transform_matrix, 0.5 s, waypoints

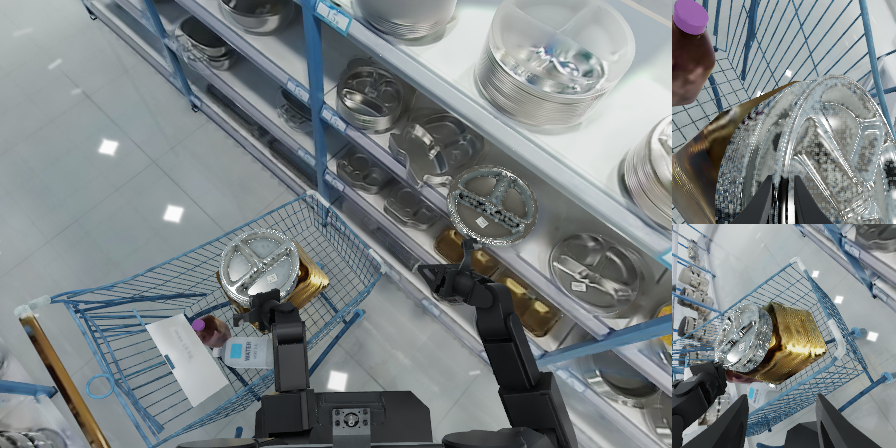R 414 -203 52, 55 65 -52, 23 -72 -65, 42. L 400 244 -143, 49 63 -61, 79 -2 62, 12. Camera 77 17 1067, 41 0 -91, -2 -100 0
right matrix: 0.800 0.231 0.554 0.414 -0.241 -0.722 0.649 -0.203 0.550 -0.652 -0.522 0.052; gripper: 0.042
left matrix: -0.375 0.787 0.490 0.400 0.780 -0.018 0.626 0.244 0.502 0.616 -0.607 -0.143; gripper: 0.012

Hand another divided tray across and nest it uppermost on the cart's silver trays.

right gripper: 0.043
left matrix: -0.371 0.792 0.485 0.398 0.767 -0.032 0.641 0.250 0.523 0.610 -0.596 -0.157; gripper: 0.000
